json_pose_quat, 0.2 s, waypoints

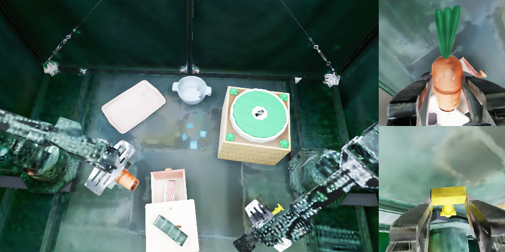R -148 -281 50, 24 -29 -93, 76 65 0, 43. L -62 179 171, 1 0 -100, 86 -51 1, 35. Camera -232 -27 927, 41 2 -91, 5 -100 1
{"right": {"position": [-0.148, -0.281, 0.050], "rotation": [0.173, 0.411, 0.892, -0.081], "gripper": 0.043}, "left": {"position": [-0.062, 0.179, 0.171], "rotation": [0.002, 0.870, 0.493, 0.003], "gripper": 0.035}}

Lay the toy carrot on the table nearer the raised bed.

{"right": {"position": [-0.148, -0.282, 0.050], "gripper": 0.000}, "left": {"position": [-0.027, 0.158, 0.174], "rotation": [0.002, 0.836, 0.548, 0.003], "gripper": 0.000}}
